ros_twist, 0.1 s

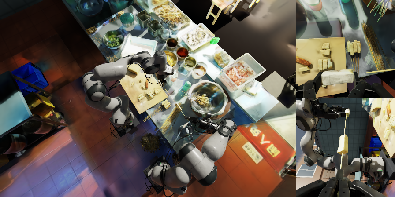R 392 -47 343, -50 86 0, -1 0 -100, 2. L 420 314 336, -2 -19 -98, -12 -97 19, 65. Camera 35 -19 1440, 18 24 -95, 80 -59 0

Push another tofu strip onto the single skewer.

right_twist: {linear: {x: 0.000, y: 0.000, z: 0.000}, angular: {x: 0.00, y: 0.00, z: 0.00}}
right_gripper: {position: 0.000}
left_twist: {linear: {x: 0.003, y: -0.003, z: 0.002}, angular: {x: 0.00, y: 0.00, z: 0.00}}
left_gripper: {position: 0.065}
